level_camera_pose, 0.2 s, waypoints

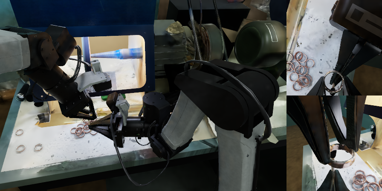R -106 458 357, -99 11 4, 6 11 99, 2. L -111 412 366, 46 88 14, 46 -10 -88, 22. Camera 564, 5 68 73, 100 -7 0
R474615339401511504506511599002 L472603342546588514546490412022

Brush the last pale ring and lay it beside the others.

R475614343401511511512511599000 L472604341544589513547490412000
